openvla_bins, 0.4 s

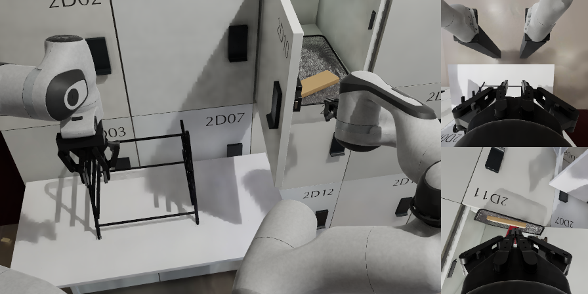R 322 -130 1303, -32 -30 90, -87 46 -16, 3. L -287 68 1021, 2 83 55, -98 12 -13, 36. Camera 1063, 0 -73 -68

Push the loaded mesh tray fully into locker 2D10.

128 147 149 124 119 157 0 128 128 128 128 128 128 108
